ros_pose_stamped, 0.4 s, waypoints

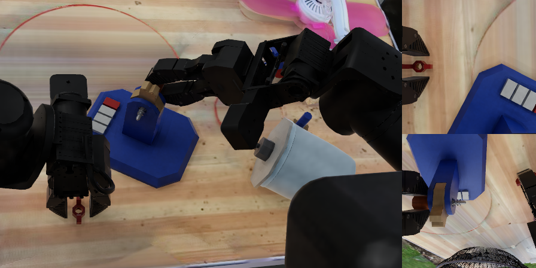R 514 28 113, 36 61 -71, 36 61 71, 21. L 357 156 18, 0 -2 -100, -5 -100 2, 33. Camera 4 201 850, 48 -26 -84, -16 -96 21
right_pose: {position: {x: 0.5135, y: 0.0277, z: 0.1130}, orientation: {x: 0.245, y: 0.890, z: 0.371, w: 0.098}}
right_gripper: {position: 0.0209}
left_pose: {position: {x: 0.3568, y: 0.1557, z: 0.0182}, orientation: {x: 1.000, y: -0.023, z: -0.001, w: 0.009}}
left_gripper: {position: 0.0331}

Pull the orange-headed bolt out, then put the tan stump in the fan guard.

right_pose: {position: {x: 0.5133, y: 0.0278, z: 0.1130}, orientation: {x: 0.245, y: 0.890, z: 0.371, w: 0.098}}
right_gripper: {position: 0.0098}
left_pose: {position: {x: 0.3775, y: 0.1391, z: 0.0787}, orientation: {x: 0.996, y: -0.057, z: 0.066, w: 0.026}}
left_gripper: {position: 0.0339}
